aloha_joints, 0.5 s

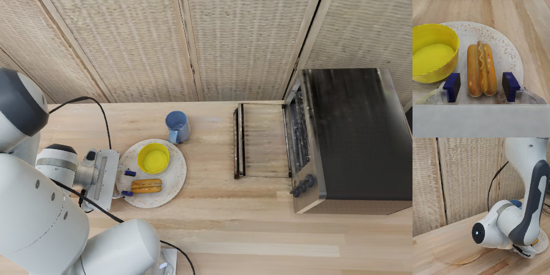R joints 30 22 10 -151 -51 115 42, 256 70 49, 1 -84 -55, -100 0 -1, 57. Camera -1 -250 919, 44 7 -89, 3 -100 -6
[0.516, 0.380, 0.170, -2.639, -0.885, 2.014, 0.741, 0.71]

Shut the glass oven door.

[0.428, 0.136, 0.102, -2.755, -0.894, 2.019, 0.782, 0.61]
